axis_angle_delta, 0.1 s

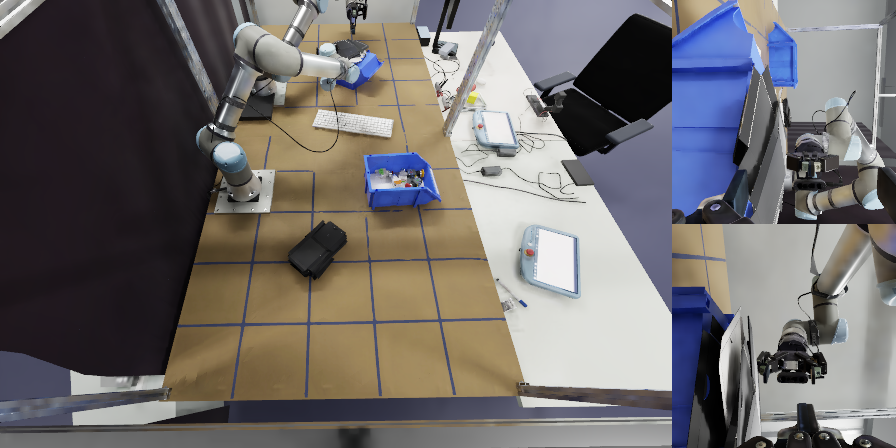R 437 438 216, 16 99 3, -1 -3 100, 0. L 544 686 213, 4 -99 -10, 2 -10 99, 87. Camera 421 -1131 1018, 0 49 -87, 100 -1 -1

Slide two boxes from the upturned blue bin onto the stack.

right position: 0.0 0.0 0.0; gripper: 0.0
left position: 0.6 2.1 -3.3; rotation: -0.80 -0.10 0.60 10.2
